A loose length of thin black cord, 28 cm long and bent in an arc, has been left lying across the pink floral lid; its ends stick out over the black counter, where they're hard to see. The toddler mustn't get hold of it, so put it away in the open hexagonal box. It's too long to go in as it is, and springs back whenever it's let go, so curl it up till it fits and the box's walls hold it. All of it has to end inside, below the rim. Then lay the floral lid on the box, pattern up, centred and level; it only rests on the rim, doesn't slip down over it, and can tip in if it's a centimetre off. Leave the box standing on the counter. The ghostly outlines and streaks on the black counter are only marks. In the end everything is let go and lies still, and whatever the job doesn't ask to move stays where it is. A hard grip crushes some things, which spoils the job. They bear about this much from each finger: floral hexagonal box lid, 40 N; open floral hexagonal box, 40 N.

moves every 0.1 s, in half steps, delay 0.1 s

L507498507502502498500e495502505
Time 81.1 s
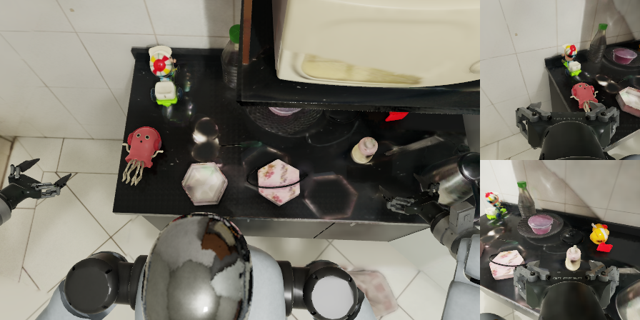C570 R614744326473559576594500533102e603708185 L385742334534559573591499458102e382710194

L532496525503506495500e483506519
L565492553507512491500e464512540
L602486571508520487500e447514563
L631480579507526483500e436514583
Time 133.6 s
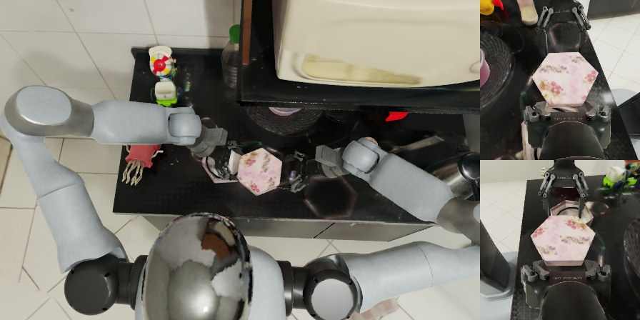C570 R537786342434575511517501599085e634683274 L510787347553584490481501402083e404664331

R470498505502506500500 L479500511500506500500
R470498505500504500500 L477500512500508500500
R470498505500504500500 L479500511500508498500
R470500505500506500500 L479500511500506498500
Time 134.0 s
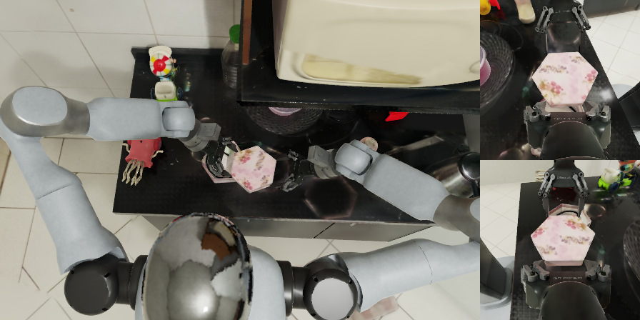C570 R532786343435575514522500598085e634683277 L505787349553584488476501403082e403663330

R470500503500506500500 L479500509498506500500
R470498505500504500500 L479498511498506500500
R471498506502504502500 L479498511500506498500
R468498505502504502500 L479500511500508498500
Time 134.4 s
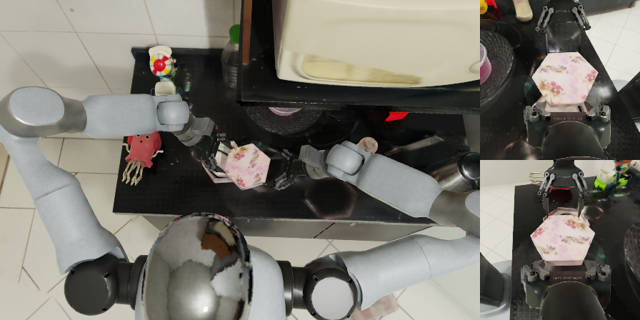C570 R527786345436575518527500596085e632683280 L500786352552584485471501404082e401663330

R470500503500506500500 L479500509498508500500
R470498505500506500500 L479500511498506500500
R470498505500504500500 L481500511500506498500
R469498507500504500500 L479500511500506498500
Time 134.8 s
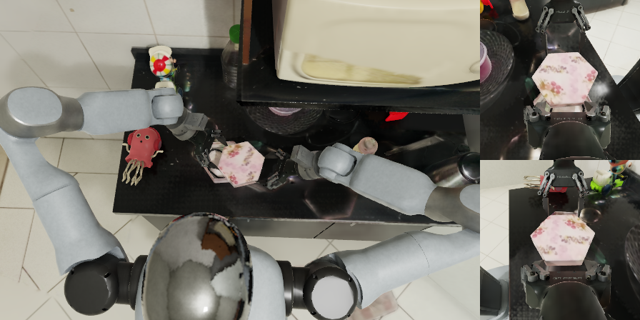C570 R522786346437575521532500595085e631683284 L495786355551584482466501406082e401663329

R478500503 L488502504
R480500501502502500500 L490502503498504500500
R478498503502504500500 L489500506498506500500
R480498501 L490502503
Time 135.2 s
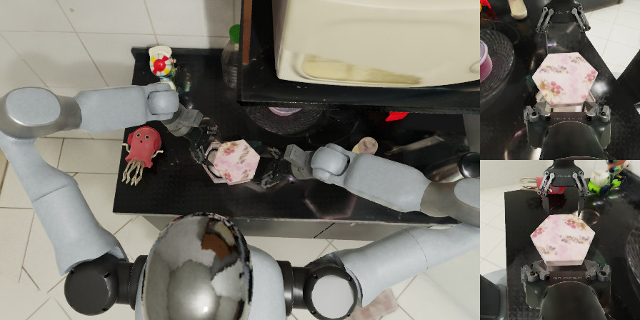C570 R518786347438575523535500594085e630683287 L492786357550584480463501407082e400664329

R480498501500500502500 L490504503500504498500e494510499
R478498501500502502500 L488504504
R478498503 L489500506498504498500
R486498502 L496500503
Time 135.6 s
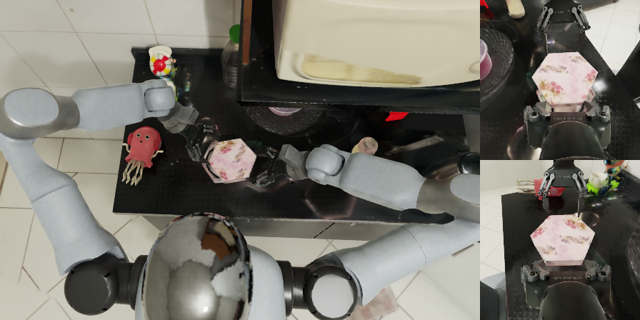C570 R515786348438574524537501593085e629684290 L489786358550584479461501408082e399665329

R486500502502502500500 L496502501
R484500500 L494502501500502500500
R482498501 L494502501
R484498502500500500500 L494500503500504500500
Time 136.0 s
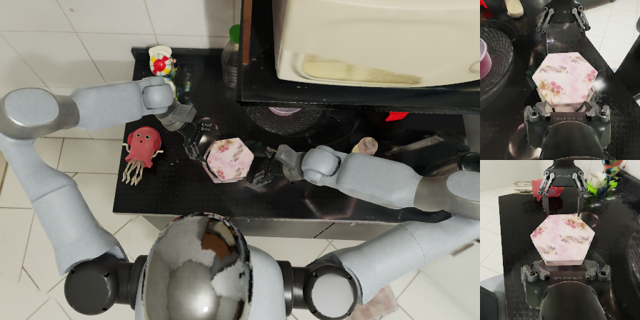C570 R514787348439575526539500592085e628684292 L488787359550584478459501409082e399665329

R484498502 L496500503
R486498500500500502500 L496500501
R486498500500502502500 L496502501498502498500
R486498500 L496500501498504498500
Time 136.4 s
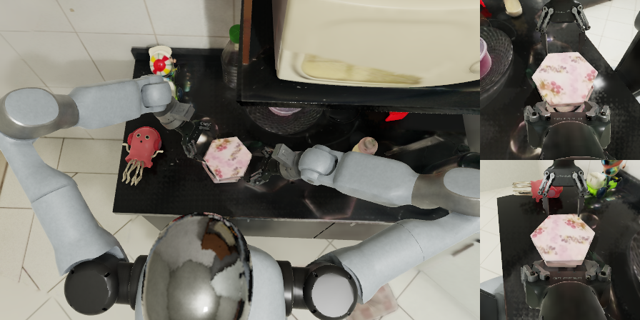C570 R512787349439575527541501591085e627684293 L486786360549584478458501409082e399665329

R486498502 L496502501
R486498502502500500500 L496502501
R486498502 L496502501500502500500
R484498500502500500500 L496502501
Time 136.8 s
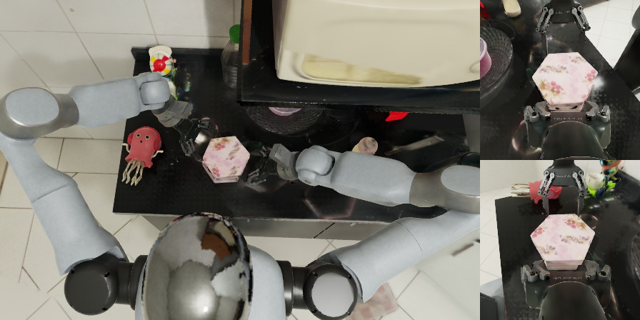C570 R510787349440575528542500591085e626685295 L485787361549584477456501410082e399665329

R484498500 L496502501498504498500
R484498500500500502500 L496502501
R490498500
R494498501 L504502497
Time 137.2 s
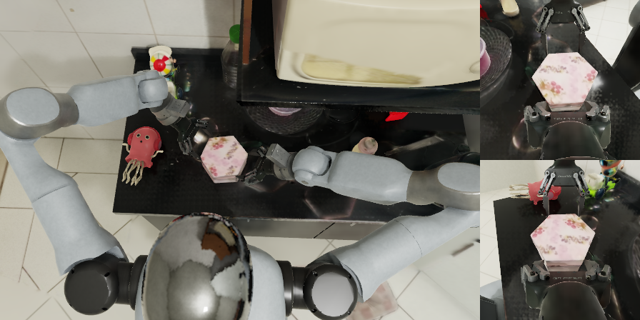C570 R509787349440575528543500590085e625685296 L483787362548584475455500411082e399666329

R494496501 L504502497
R494498501 L504502497
R494498501 L504502497
R494498501 L504500497
R494498501 L504500497
R494498501 L504500497
R494500499502502500500 L504504497500502500500
R492502499 L504506499500504500500
R491506497500502500500 L504510499
R491506497500502502500 L504512497500504498500
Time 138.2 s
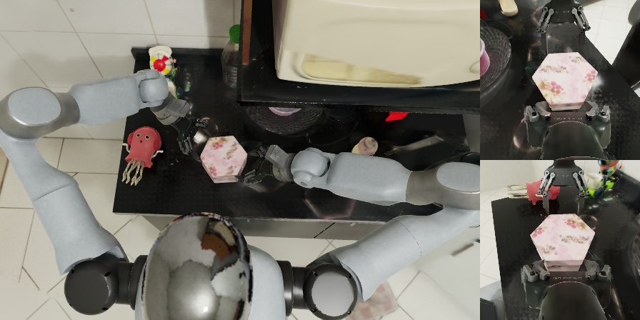C570 R508788349441575530545500589085e625686297 L483788362548584475453500412082e399666329

R494504499 L504508497
R494502499 L506506497
R496504501 L506506497
R496504501 L506506497
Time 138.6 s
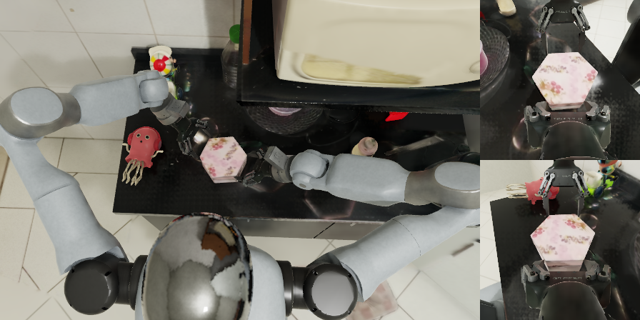C570 R508789349441575530546501589085e625686297 L483789362548584475452501412082e400667330

R496504501 L506506497
R496502501 L506506497
R496502501e493494509 L506504497
R496502501e493494509 L506502497
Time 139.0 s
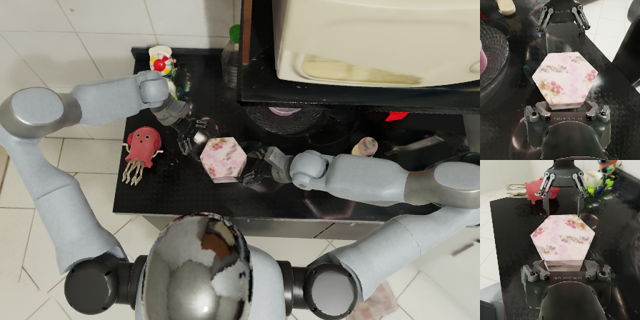C570 R508789349440574530546501589085e625686298 L483789362548584475452501412082e400667330

L508502497
L508502497
L508502497
L508502497
L508502497
R498500500500500500517 L508502497498500500521
